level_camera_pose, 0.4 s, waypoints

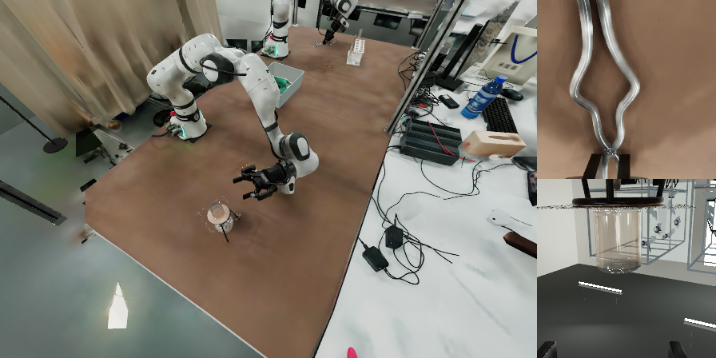R -112 631 407, -84 -15 -52, 52 0 -85, 75. L 479 834 2056, -49 87 -7, 14 0 -99, 15. Camera 850, -1 81 58, 100 1 0
R472658352416485448552500415075 L620709764451587493514500401015

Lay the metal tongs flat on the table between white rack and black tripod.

L619698761450586495509500400000
